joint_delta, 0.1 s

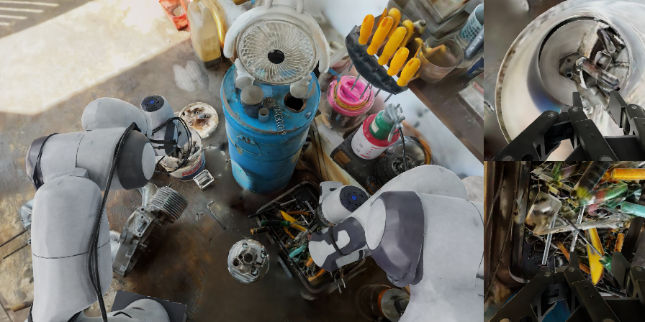R joints -1 40 -1 -143 -32 186 -25, 408 -199 222, 3 4 -100, -82 57 0, 39. L joints 12 61 -1 -100 -2 162 82, 599 359 164, 1 -3 -100, 94 34 0, 34. Camera 162 1 1286, 36 9 -93, 20 -98 -1

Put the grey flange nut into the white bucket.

R500500500500500500500499 L499445500461499486498501
